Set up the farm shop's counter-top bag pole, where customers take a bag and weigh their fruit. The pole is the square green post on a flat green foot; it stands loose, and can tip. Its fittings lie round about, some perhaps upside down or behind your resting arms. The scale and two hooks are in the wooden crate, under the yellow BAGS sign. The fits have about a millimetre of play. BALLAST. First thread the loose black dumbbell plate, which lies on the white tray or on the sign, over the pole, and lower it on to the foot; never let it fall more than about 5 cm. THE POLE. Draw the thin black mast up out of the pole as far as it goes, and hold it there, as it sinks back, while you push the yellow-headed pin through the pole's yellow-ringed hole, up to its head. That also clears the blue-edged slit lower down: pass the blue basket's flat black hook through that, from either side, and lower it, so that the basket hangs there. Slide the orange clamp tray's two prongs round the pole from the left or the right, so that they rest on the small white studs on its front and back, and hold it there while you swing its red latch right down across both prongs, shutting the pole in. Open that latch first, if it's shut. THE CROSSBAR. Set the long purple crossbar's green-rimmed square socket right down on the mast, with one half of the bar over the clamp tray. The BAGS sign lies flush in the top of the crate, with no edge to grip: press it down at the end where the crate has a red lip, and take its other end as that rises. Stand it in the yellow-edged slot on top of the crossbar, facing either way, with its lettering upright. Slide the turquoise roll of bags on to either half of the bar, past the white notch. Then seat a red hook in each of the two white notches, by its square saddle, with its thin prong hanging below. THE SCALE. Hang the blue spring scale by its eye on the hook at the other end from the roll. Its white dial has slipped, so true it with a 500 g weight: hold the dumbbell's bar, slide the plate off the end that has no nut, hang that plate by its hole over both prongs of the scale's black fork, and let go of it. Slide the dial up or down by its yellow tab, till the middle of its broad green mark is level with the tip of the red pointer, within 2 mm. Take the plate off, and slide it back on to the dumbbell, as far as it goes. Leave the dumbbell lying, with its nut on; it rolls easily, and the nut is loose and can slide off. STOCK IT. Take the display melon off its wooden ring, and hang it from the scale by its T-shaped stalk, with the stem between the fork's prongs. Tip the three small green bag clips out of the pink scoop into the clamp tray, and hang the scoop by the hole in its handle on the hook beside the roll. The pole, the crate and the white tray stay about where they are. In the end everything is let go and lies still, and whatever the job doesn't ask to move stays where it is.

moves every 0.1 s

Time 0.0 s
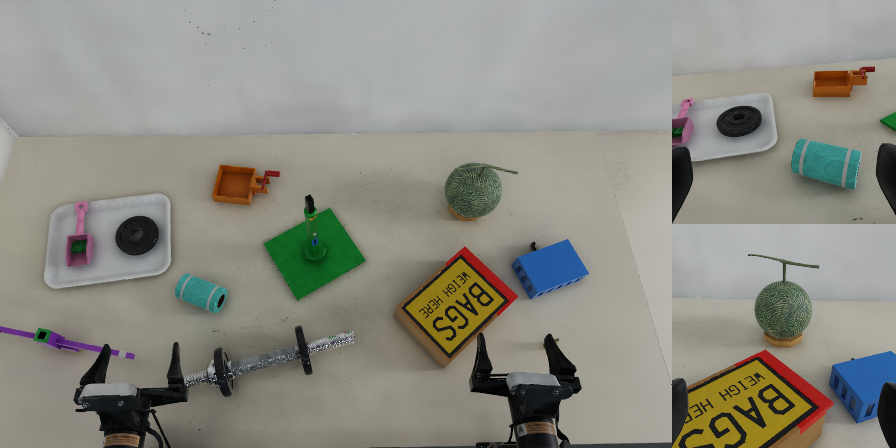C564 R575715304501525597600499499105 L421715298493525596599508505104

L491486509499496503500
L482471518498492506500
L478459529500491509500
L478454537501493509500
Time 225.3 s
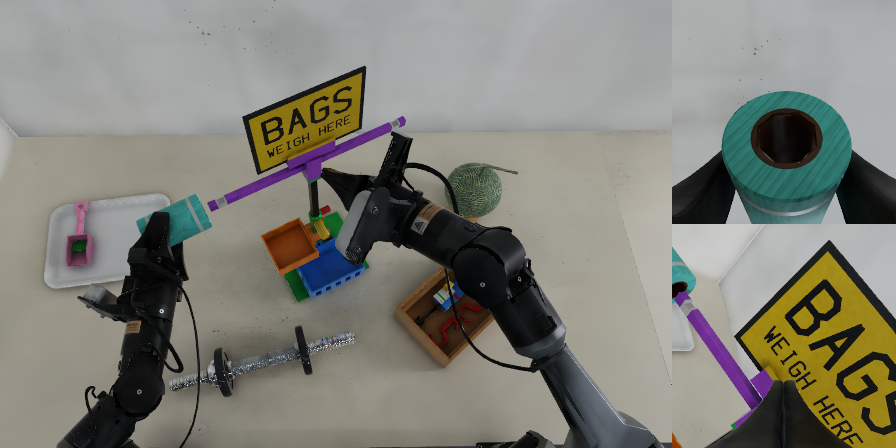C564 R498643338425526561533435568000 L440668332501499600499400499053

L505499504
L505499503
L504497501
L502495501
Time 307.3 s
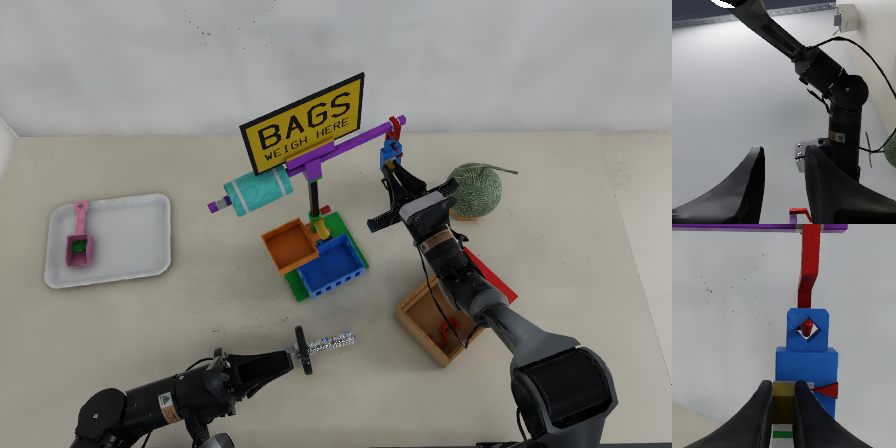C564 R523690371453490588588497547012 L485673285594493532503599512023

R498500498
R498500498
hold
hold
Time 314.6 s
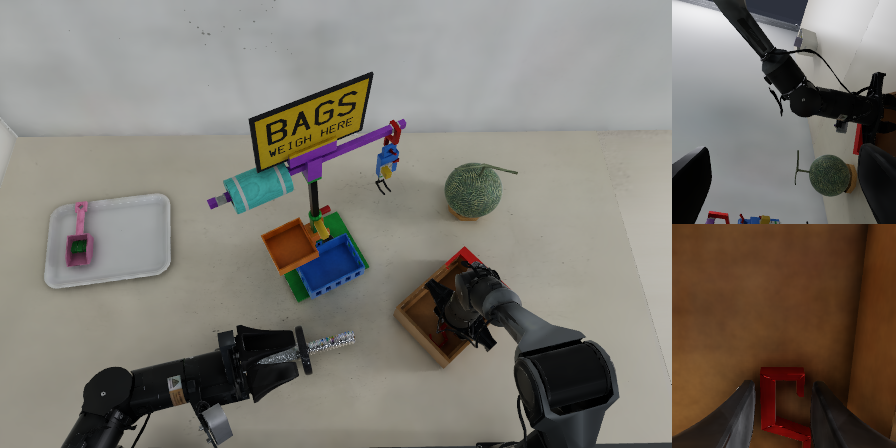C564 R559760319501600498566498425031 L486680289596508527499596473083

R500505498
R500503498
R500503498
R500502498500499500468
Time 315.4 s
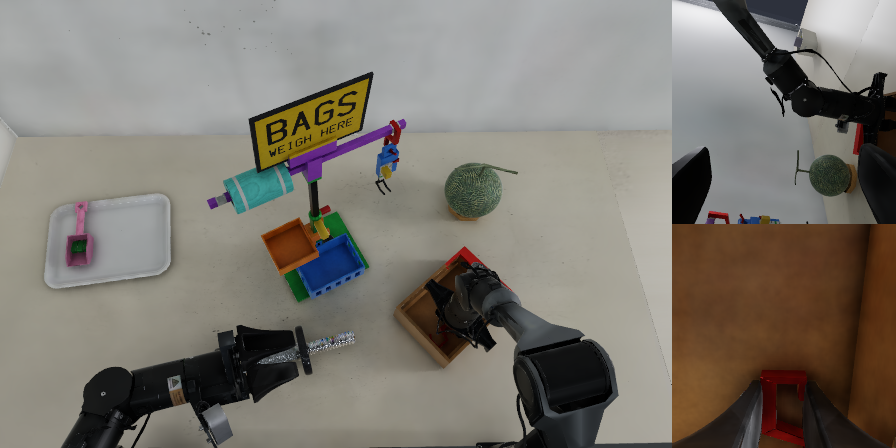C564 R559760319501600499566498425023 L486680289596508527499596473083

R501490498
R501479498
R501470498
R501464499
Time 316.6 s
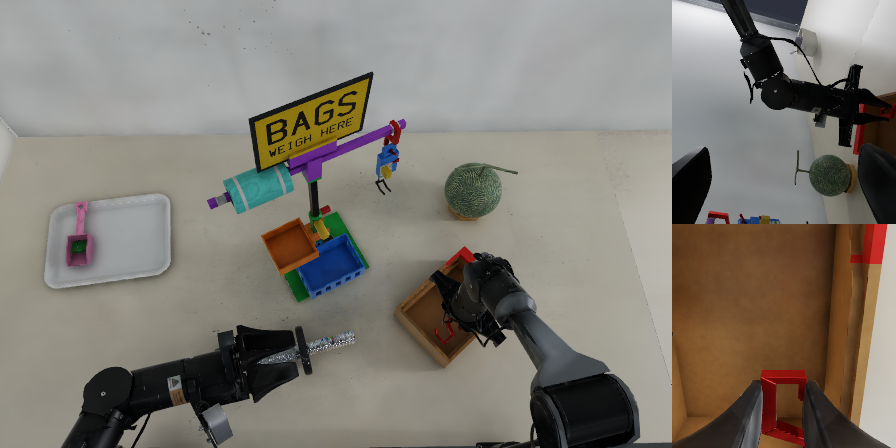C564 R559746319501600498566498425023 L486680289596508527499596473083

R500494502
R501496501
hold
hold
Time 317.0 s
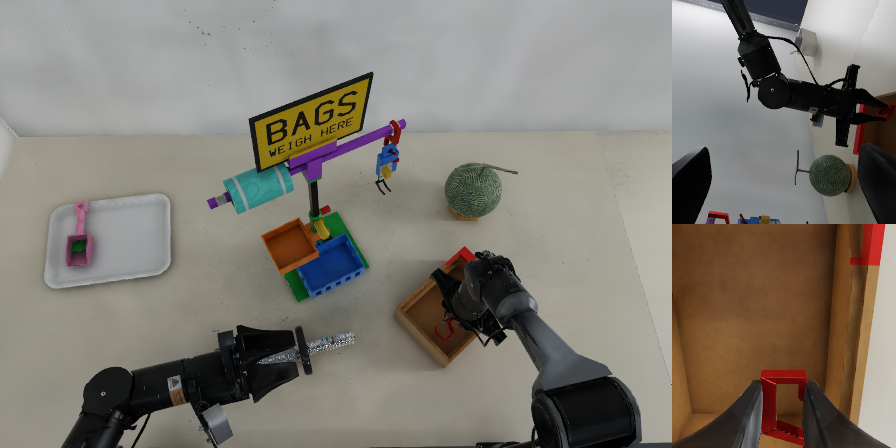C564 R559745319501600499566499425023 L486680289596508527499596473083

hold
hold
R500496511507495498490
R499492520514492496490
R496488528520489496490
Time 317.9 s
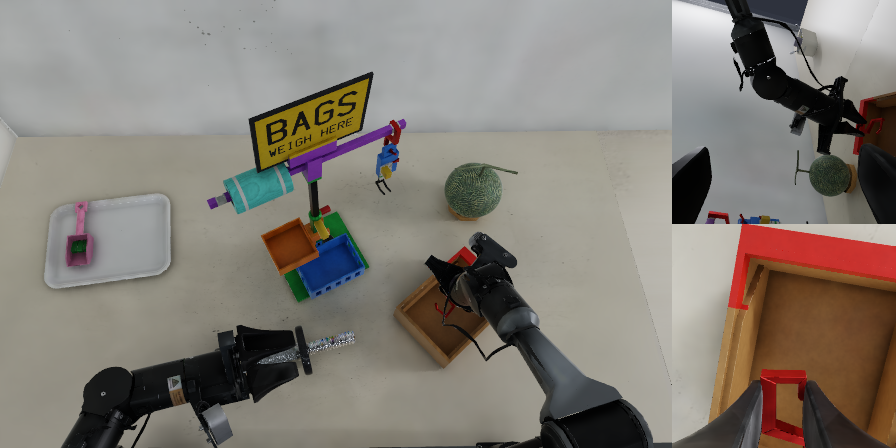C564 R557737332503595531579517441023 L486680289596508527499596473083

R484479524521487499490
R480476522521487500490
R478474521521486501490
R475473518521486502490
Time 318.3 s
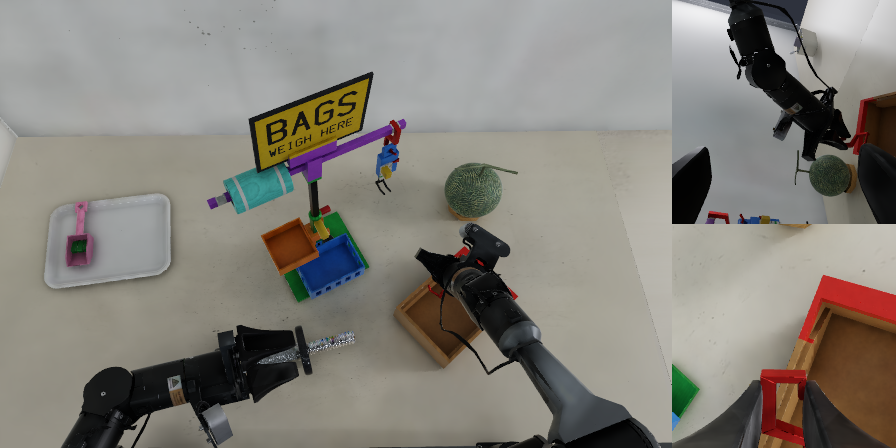C564 R552729339497585552587528459023 L486680289596508527499596473083

R472472515521485502490
R469471511520484502490
R468470509519483503490
R466469505519483504490
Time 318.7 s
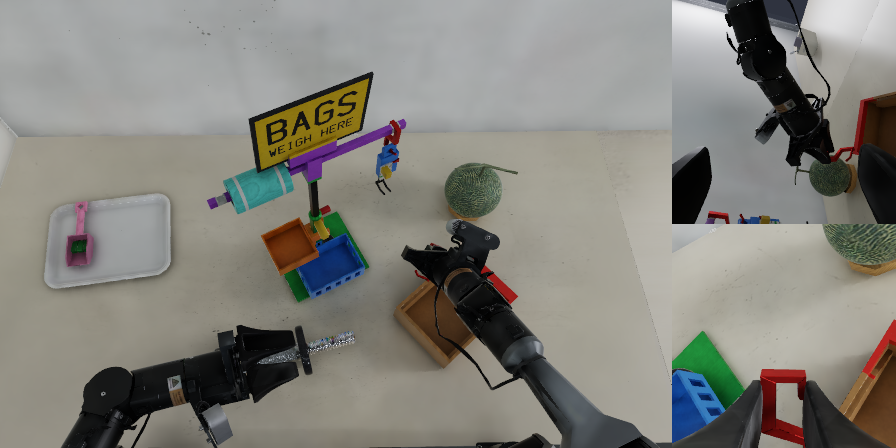C564 R544719343485572568591537480023 L486680289596508527499596473083

R464468502519482504490
R462468498518481504490
R461468494517481505490
R461468490517481505490
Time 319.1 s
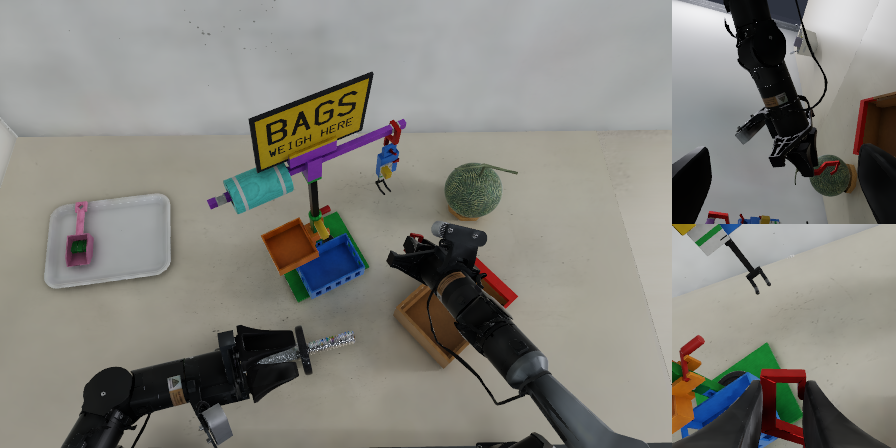C564 R533709343469557576590543505023 L486680289596508527499596473083

R461468486517480504490
R461469482516479504490
R460469479516479504490
R461470474515478505490
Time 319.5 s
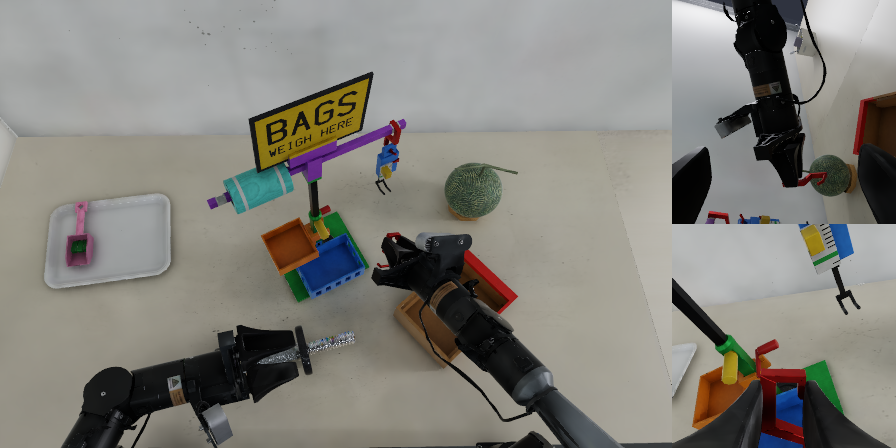C564 R522698338451541577585542532023 L486680289596508527499596473083

R461471470514478506490
R463474467512478506490
R465477465511478505490
R474484472508483504490
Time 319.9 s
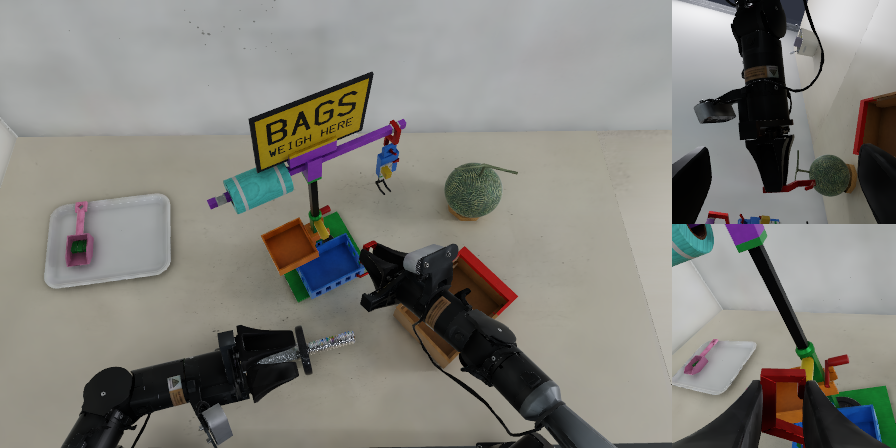C564 R512689330433528569574540555023 L486680289596508527499596473083

R475486469507483504490
R475485465507482504490
R478488468506484504490
R479488465506483504490
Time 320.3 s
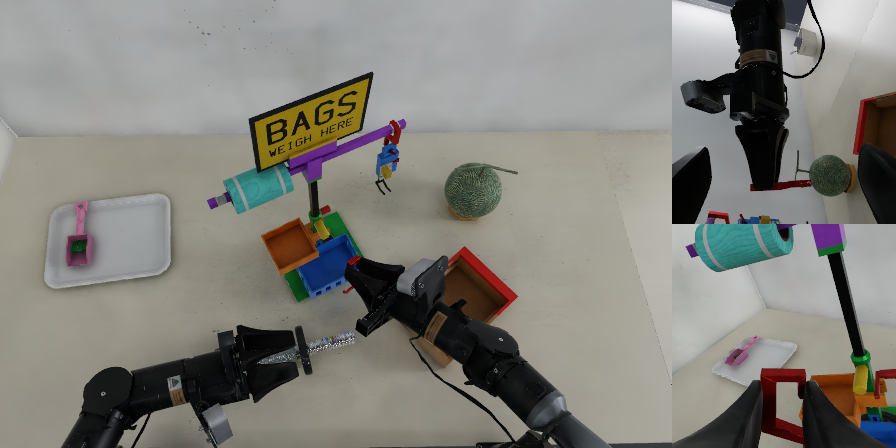C564 R507684321422520560563537569023 L486680289596508527499596473083

R479488461506482503490
R481490465505484503490
R482491462505483503490
R484493462505483503490
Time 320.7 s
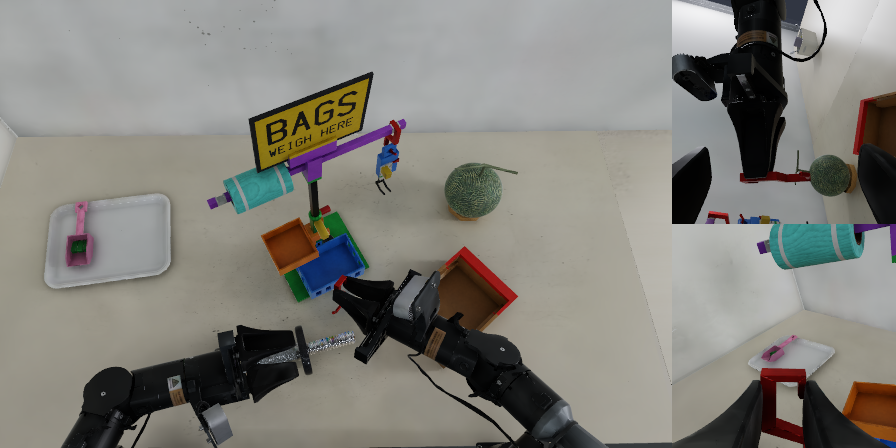C564 R502680311413514548550532580023 L486680289596508527499596473083

R485493462505483503490
R489496472503487502490
R492497475502489502490
R493499476501490501490
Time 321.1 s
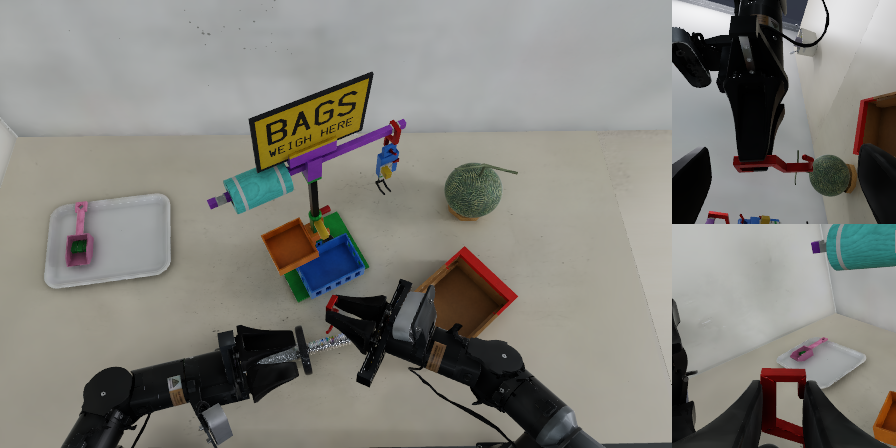C564 R499678303408511538539528588023 L486680289596508527499596473083

R493499476500490501490
R493499478500491502490
R494500481500492502490
R495500483500493501490
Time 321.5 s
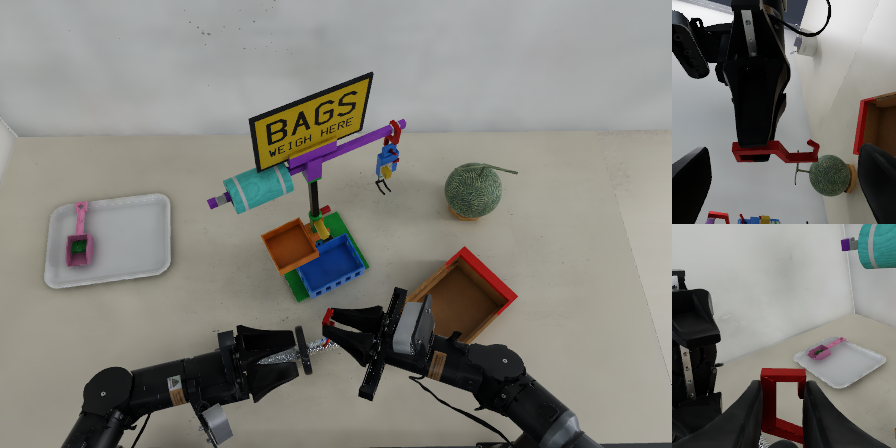C564 R498677299406509532533527590023 L486680289596508527499596473083

R496500484500493501490
R496500484500493501490
R495500483499493501490
R496501486499494501490
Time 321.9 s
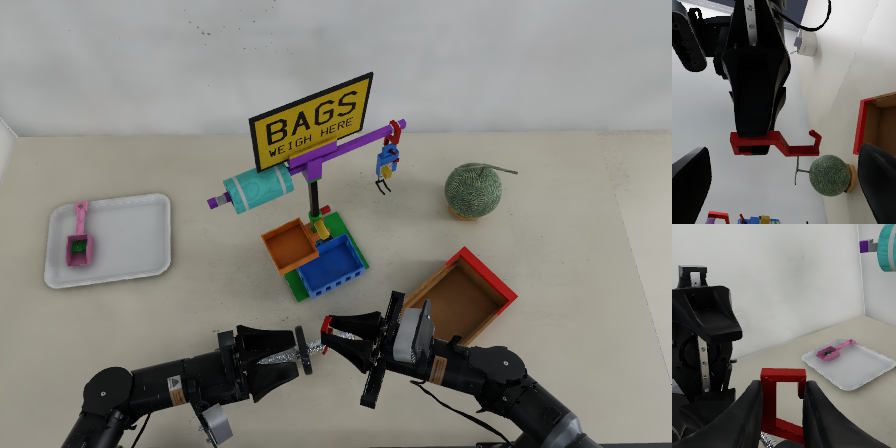C564 R498677296404509528529524592023 L486680289596508527499596473083

R497501489498496501490
R497502492498497501490
R497502493498497501490
R498503494498497501490
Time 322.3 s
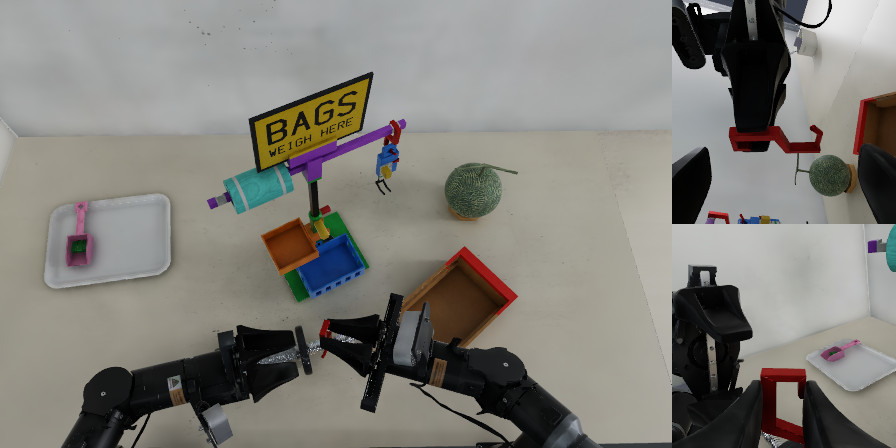C564 R497677295404509527528524593023 L486680289596508527499596473083

R498503495497498501490
R498502495498498501490
R499501497
hold
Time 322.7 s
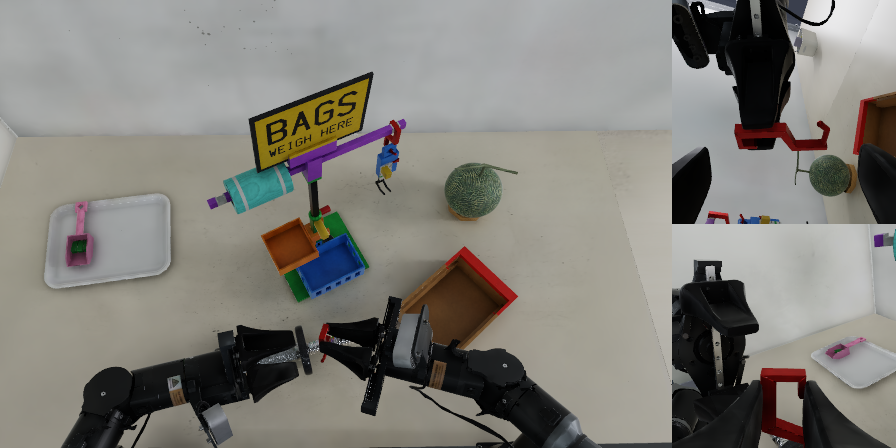C564 R497677293404509525526525593023 L486680289596508527499596473083

hold
hold
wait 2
L510500502500500499500
L520501504500501498500
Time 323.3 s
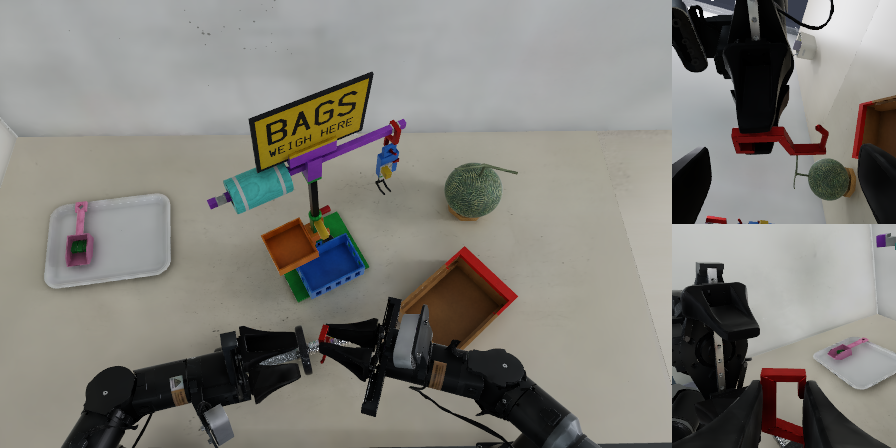C564 R497677293403508525526526593023 L488681288597508525499596473083

L526501508
L527500512500499498500
L520499510
L513499508
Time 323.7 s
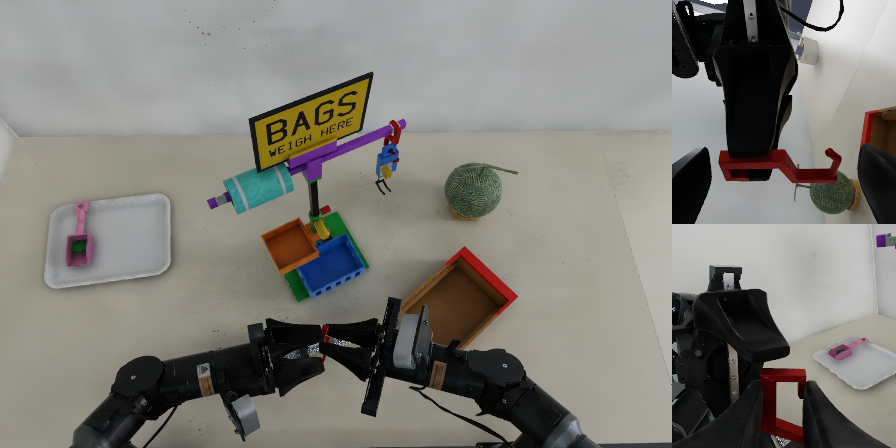C564 R497677293403508525526526593023 L496681291597507524500596472083

L508499505
L507499504
L505499503
L503499503
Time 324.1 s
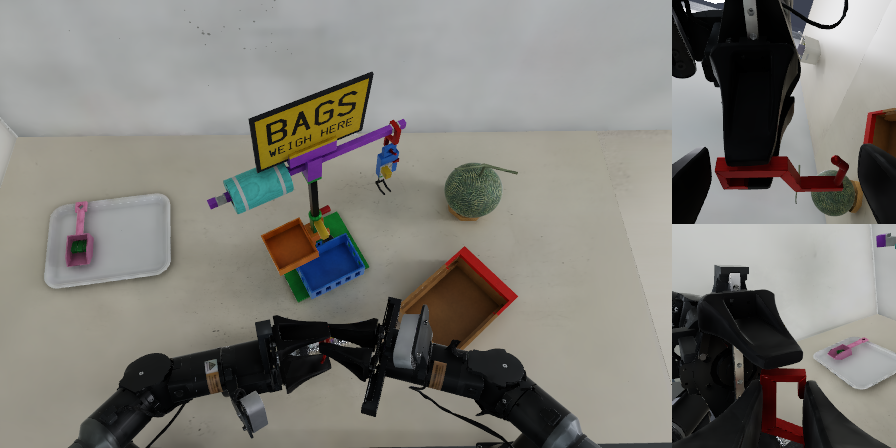C564 R497677293403508525526526593023 L498681292597507524500596472083

L501499502
L500499501
L500499501501499499460
L500499501501499499460
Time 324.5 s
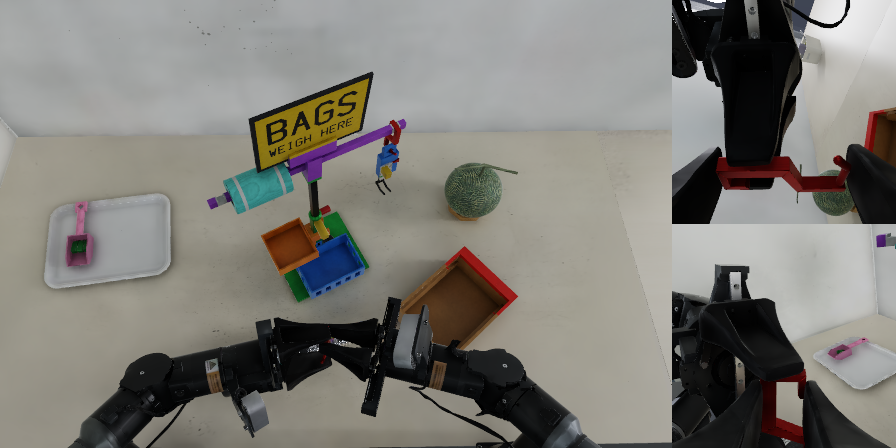C564 R497677293403508525526526593023 L498681292597506525501596473068

L500500501501499500460
L500499501500499500460
L500500501500499500460
L500500501500499500460
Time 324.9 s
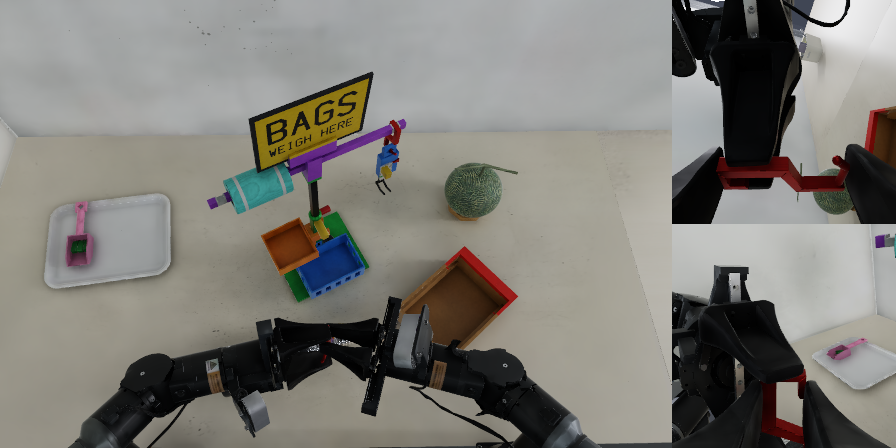C564 R497677293403508525526526593023 L498681292597506525501596473067

R500500500500500500514
R499499500500500500514
R499499500500500500511
hold
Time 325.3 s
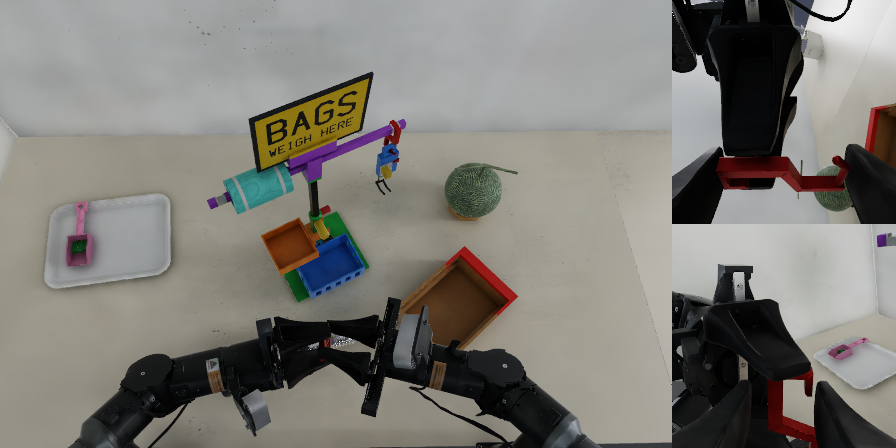C564 R497677293403508524526526593035 L498681293596506527501596473067

hold
hold
R509499499
R516499498
R520499496
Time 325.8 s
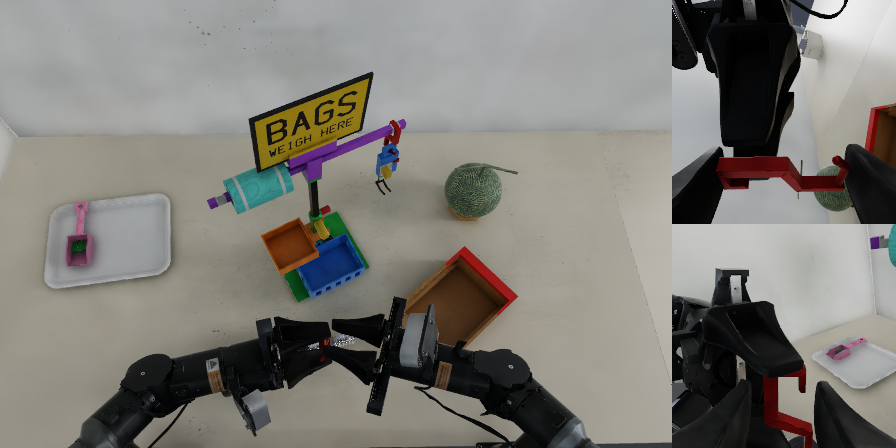C564 R500677293404508525526527593035 L498681293596506527501596473067

R515500494
R512501494
R511501495
R511501495
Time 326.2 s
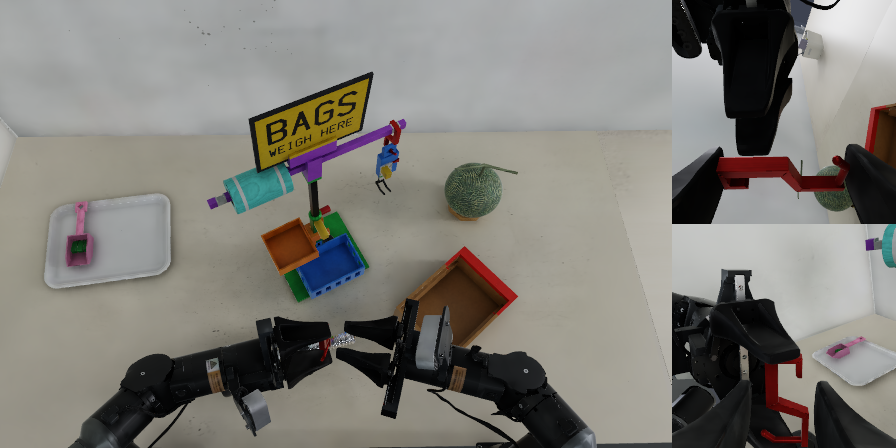C564 R503676293403507525526527593035 L498681293596506527501596473067

R511501495
R510502495
R510502495
R509502495
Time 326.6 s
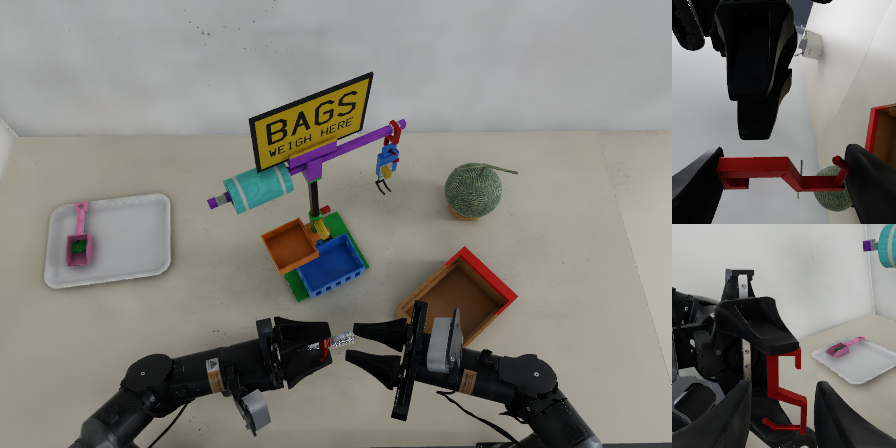C564 R507676292403507525526527593035 L498681293596506527501596473067

R506502496
R504502497
R502502498
R502502498
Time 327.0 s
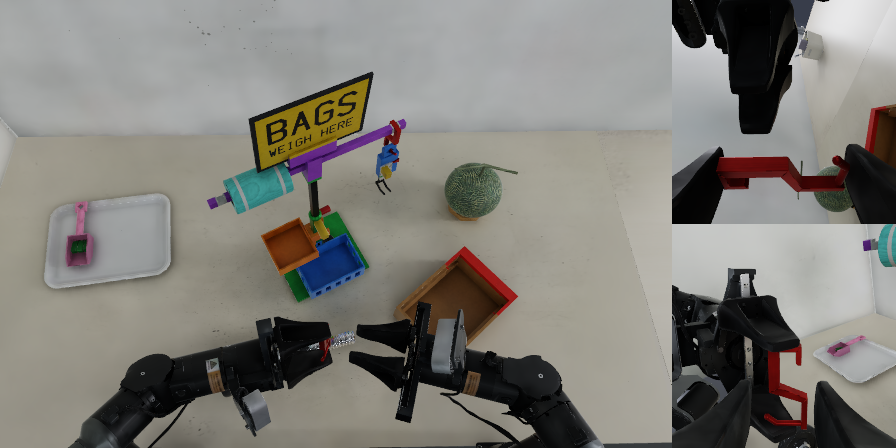C564 R507676291403507524525527593035 L498681293596506526501596473067

R502502498
R502502498
R501502499
hold
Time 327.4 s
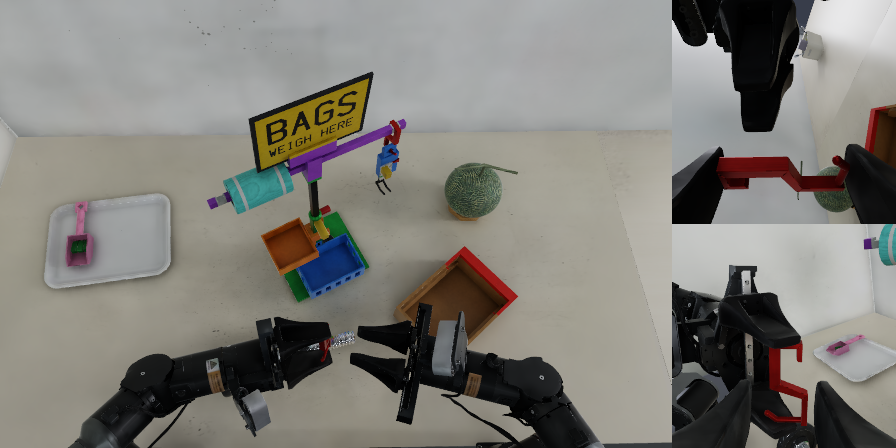C564 R508676291403508524526527593035 L498681293596506526501596473067

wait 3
L495495514503494500490
L490490527506488500490
L489489531507486500490
L484486538508483500490
L480483541509481501490
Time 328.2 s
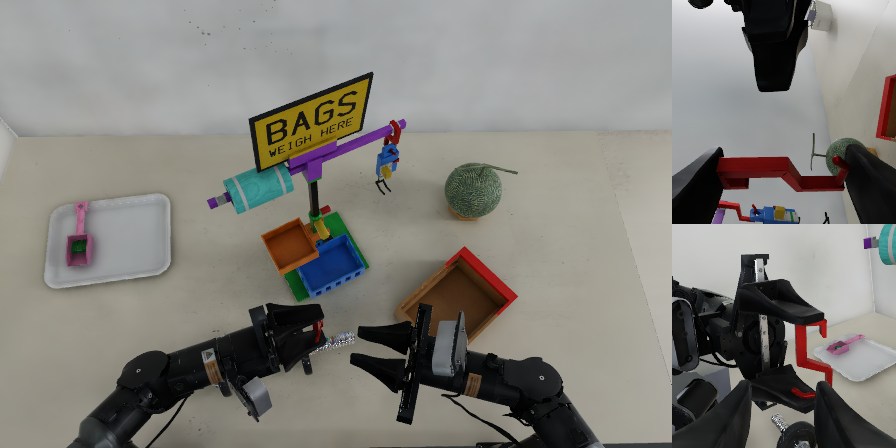C564 R508676291403508524526527593035 L495680301592506538503598479067

L482484535508483501490
L479483534508482501490
L475480536508480501490
L477481530508483500490
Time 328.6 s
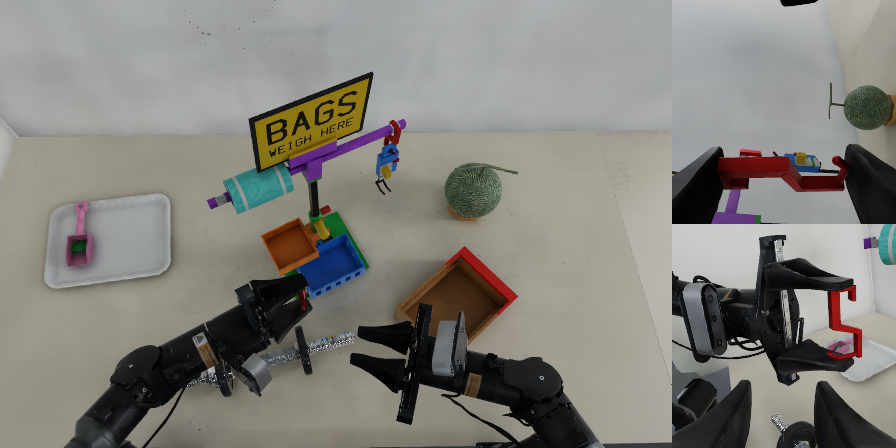C564 R508676291403508524526527593035 L489677311584506554503599485067

L473479530508482501490
L470479530508480502490
L473480525507483502490
L469481525506482502490
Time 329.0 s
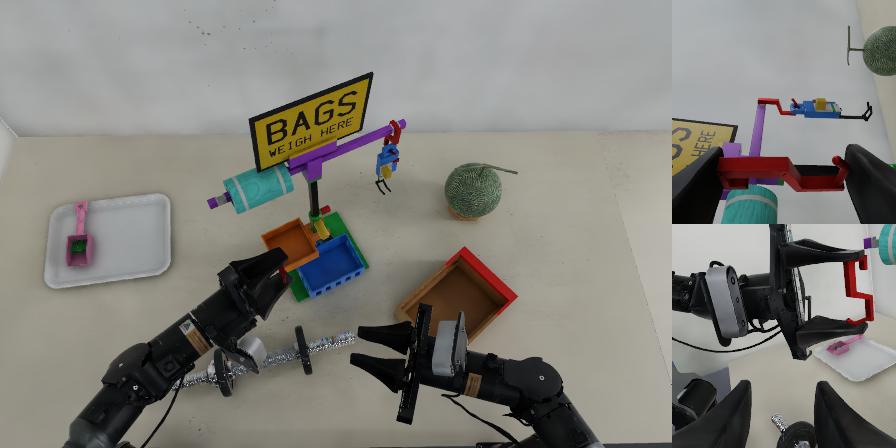C564 R508676291403508524526527593035 L481674320573505568501600492067

L465481526505480503490
L469483521505483503490
L470485520504485503490
L471486518504487502490
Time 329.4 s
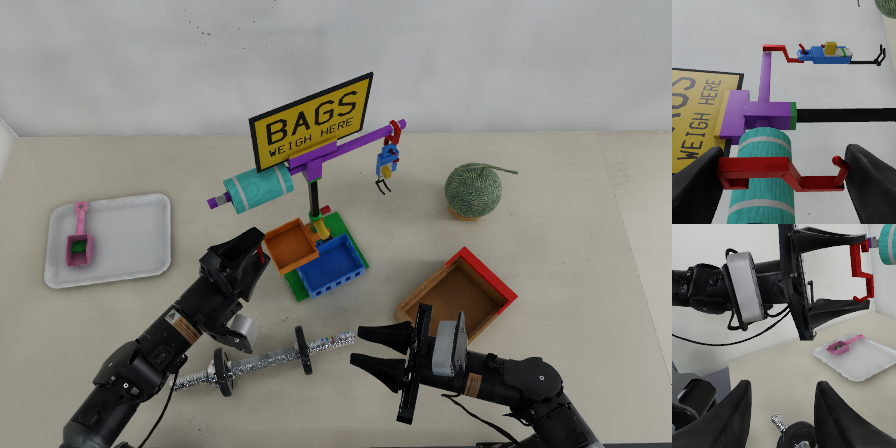C564 R508676291403508524526527593035 L472671327560505580498600495067

L473486517503488502490
L477488515503490502490
L481489512503492501490
L485491511503494501490
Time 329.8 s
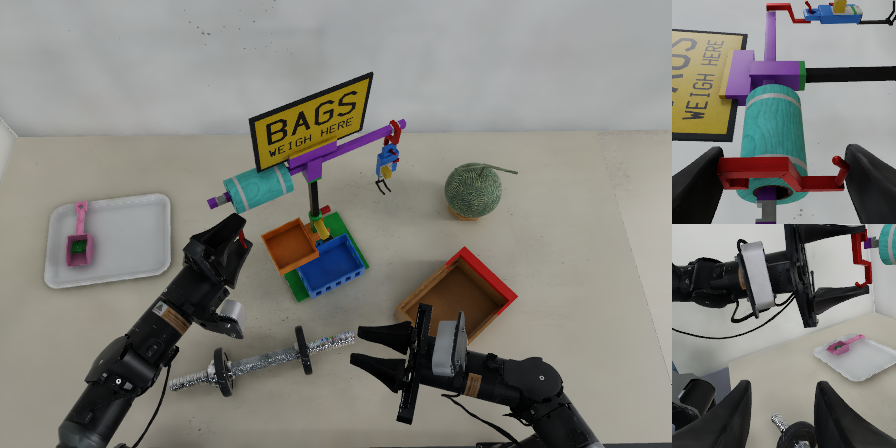C564 R508676291403508524526527593035 L466669331553505585497600496067

L488494510502496501490
L491495510
L493495510
L495494509
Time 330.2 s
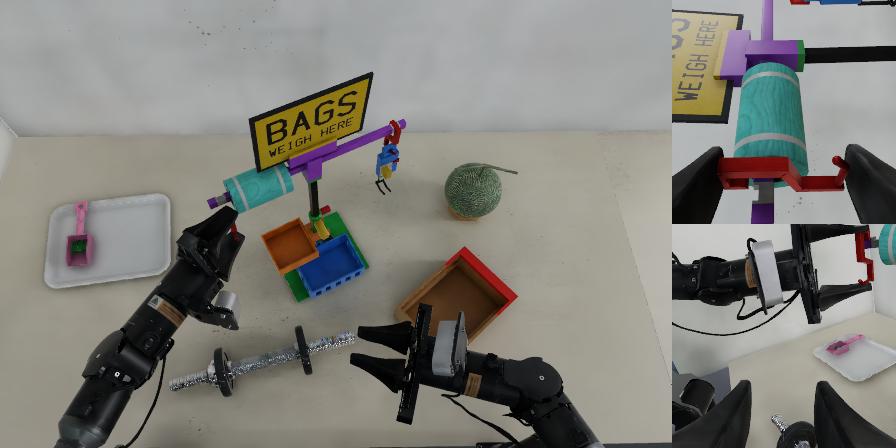C564 R508676291403508524526527593035 L463670334550506586496600496067

L495494509
L496494506
L497494504
L498493502
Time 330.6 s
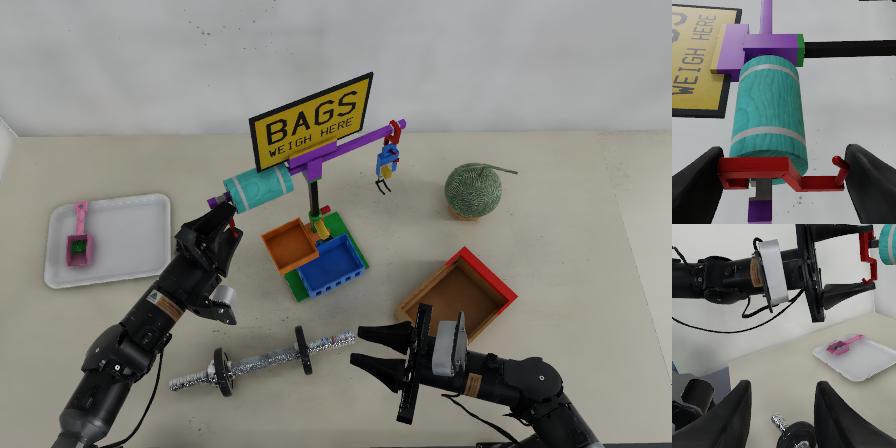C564 R508676291403508524526527593035 L463670335551506586496600496067

L498493501
L498493501
L498493501
L498494501
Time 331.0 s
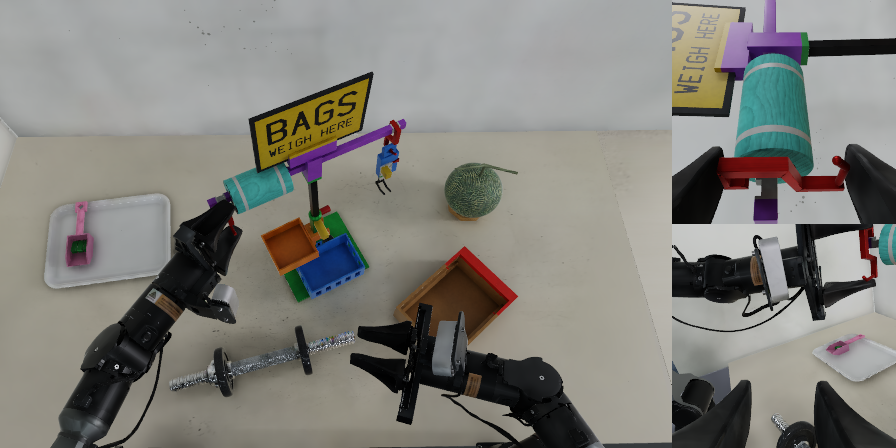C564 R508676291403508524526527593035 L462669336550505586496600497067

L499497501
L499498500
hold
hold
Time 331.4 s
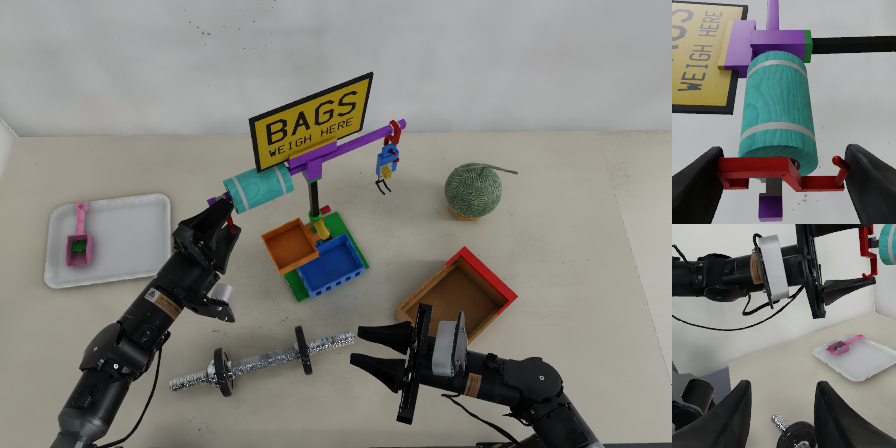C564 R508676291403508524526527593035 L462669336550504586496600497067

hold
hold
L498500504
L495500508501501500490
L494501511
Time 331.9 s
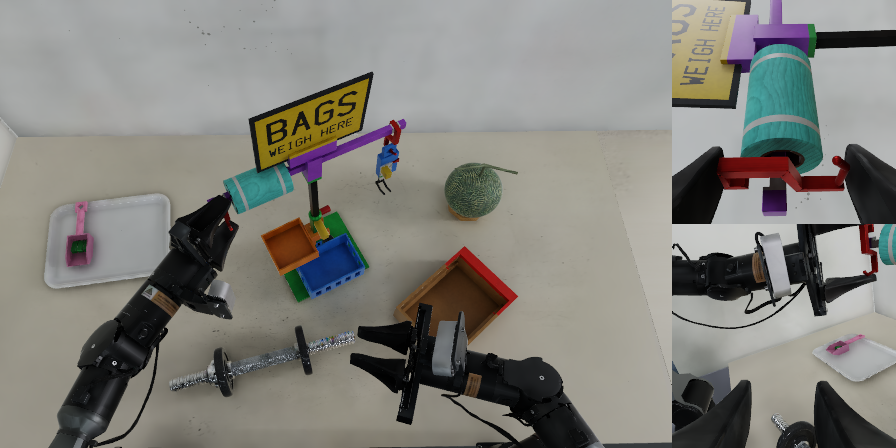C564 R508676291403508524526527593035 L461668337550503586497600498067

L495503511
L496504509
L497504508
L497504507500500501490
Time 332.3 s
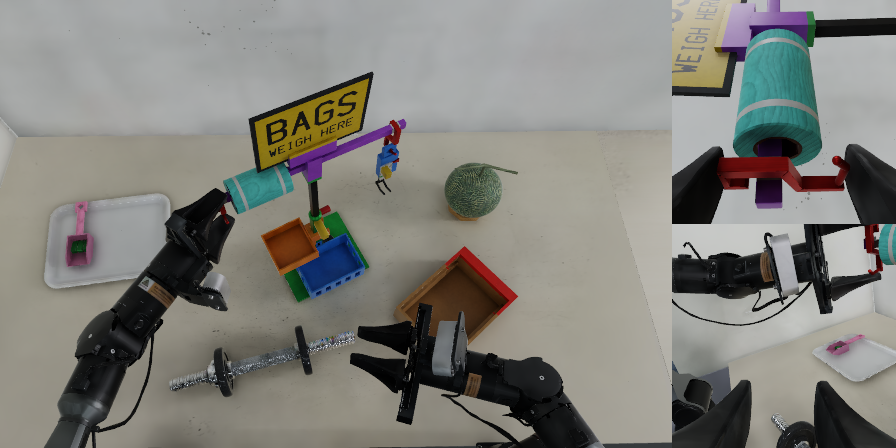C564 R508676291403508524526527593035 L459669340551503586497600498067

L497505506499500502490
L497507504497500507490
L497509501495500511490
L496511501494499509490
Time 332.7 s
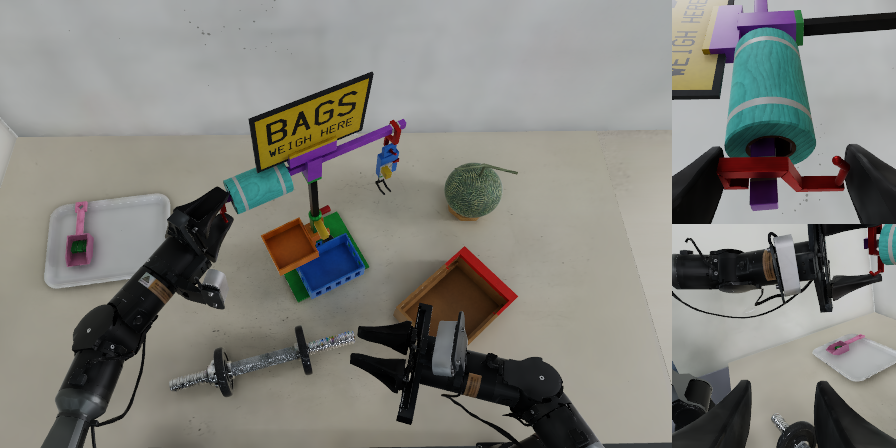C564 R508676291403508524526527593035 L459670341552509585490599496067

L494513501495498507490
L495511501497498502490
L496508501499498500490
L496509500500498498490
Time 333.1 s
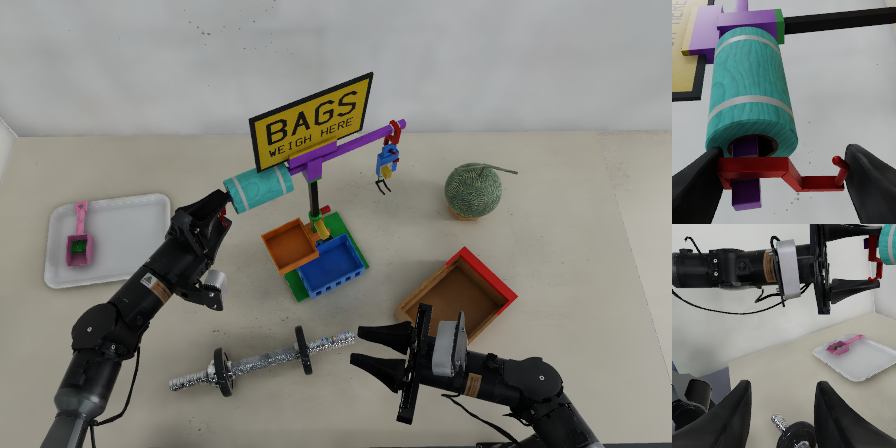C564 R508676291403508524526527593035 L458672341551512585486599494067

L497510500500498497490
L498511499500499496490
L498510499500499496490
L500510500
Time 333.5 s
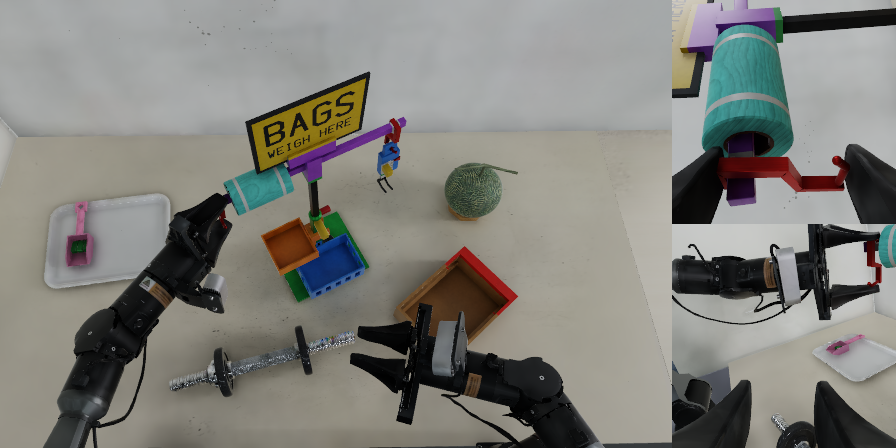C564 R508676291403508524526527593035 L458674340551509585490599495067

L502509501
L503508502
L503508502
L503509502
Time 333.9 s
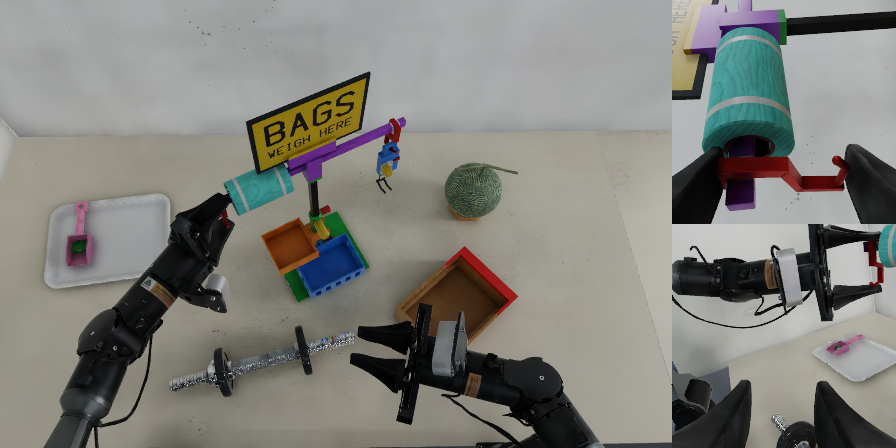C564 R508676291403508524526527593035 L459673340551508585491600496067

L502510503
L500509503499499499490
L498509503499499497490
L498509501500499496490
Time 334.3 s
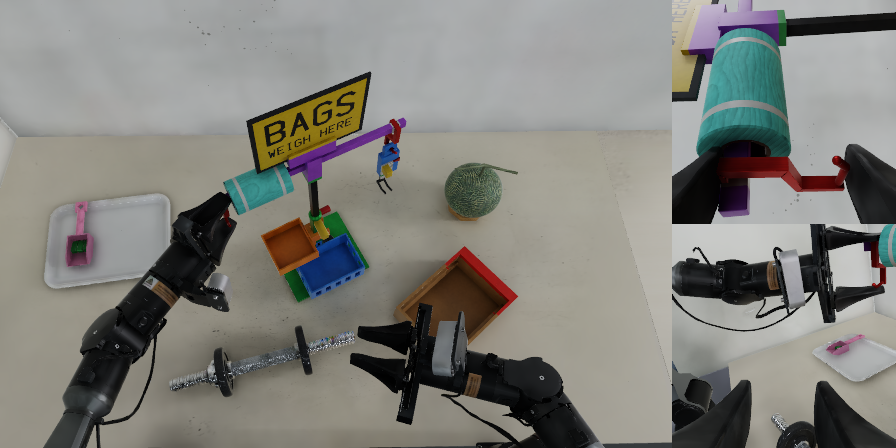C564 R508676291403508524526527593035 L459674341551506586493600497067

L499508500500499495490
L499507501501499495490
L499507501501499495490
L499507501500500497490
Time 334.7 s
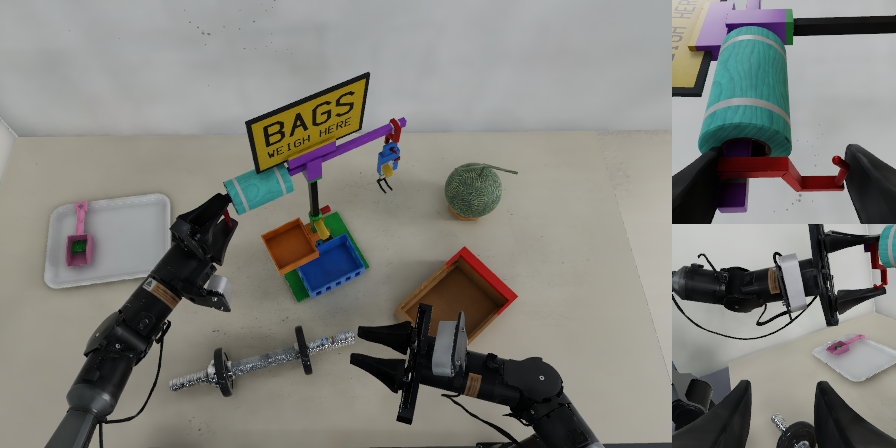C564 R508676291403508524526527593035 L459674341551501586498600500067

L499507500
L499507500
L499508500
L499508500
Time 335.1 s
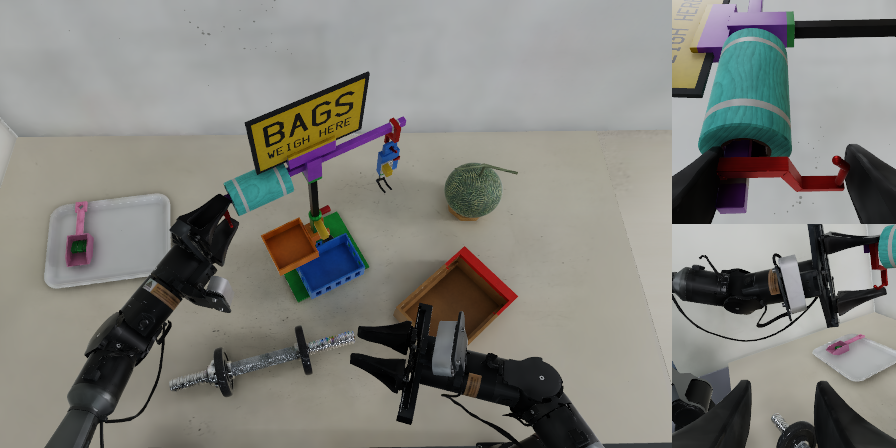C564 R508676291403508524526527593035 L460675341552500585499600500067

L499506501
L499505501
L499504501
L500503500
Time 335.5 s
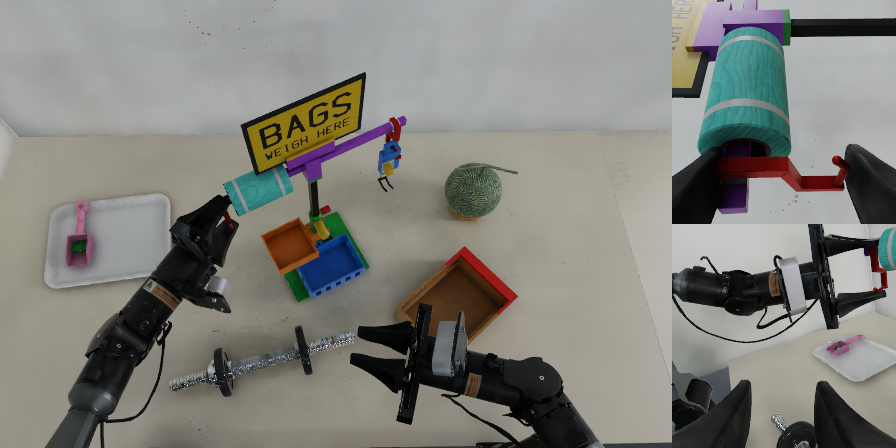C564 R508676291403508524526527593035 L459675341552501586500600499067

hold
hold
hold
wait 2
R494511508505499496500 L499501501500499500531
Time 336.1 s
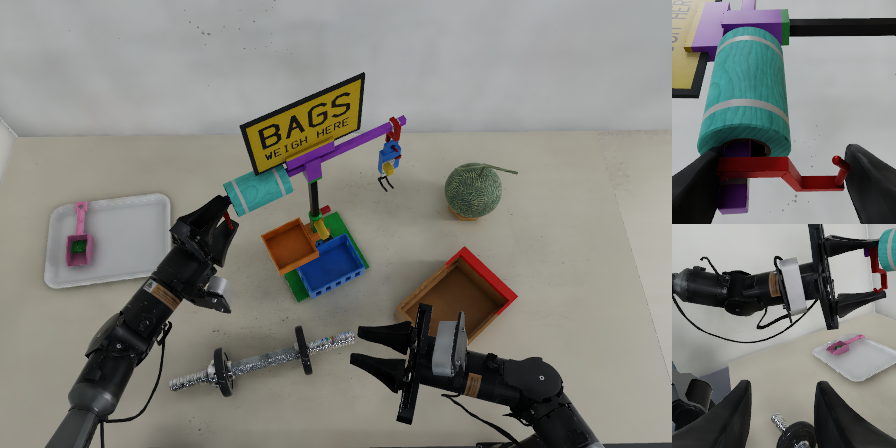C564 R508676291403508524526525593035 L459676341551501586499600499070

R487522515511498493500 L499501501500499500531
R486523516512498493500 L500501500500500500525
R485528519512498492540 L494499490500500500506
R485532519513498490540 L488498480
